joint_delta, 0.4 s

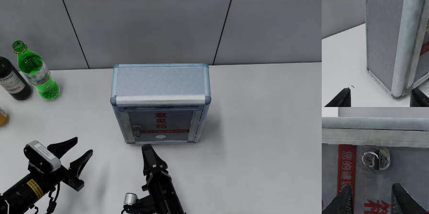R joints 59 122 -52 43 -64 -108, 366 26 140, 93 33 -13, 12 4 99, 27. L joints 1 98 -32 51 -50 -23, 377 187 148, 73 -57 -37, -61 -79 0, 44. Camera 150 -12 861, 42 1 -91, -1 -100 -1

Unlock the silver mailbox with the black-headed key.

R495554416511492480501 L500500500500500500501
